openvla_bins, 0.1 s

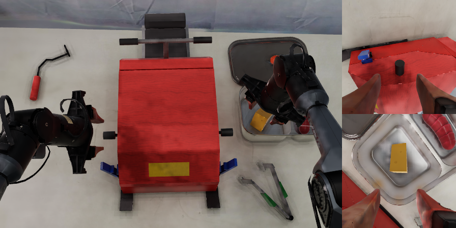R 220 -6 976, -4 35 94, 76 62 -20, 53. L -159 44 885, 33 9 94, -3 -99 11, 51. Camera 985, 0 -44 -90

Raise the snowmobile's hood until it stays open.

128 126 129 129 129 122 140 128 128 128 128 128 128 135
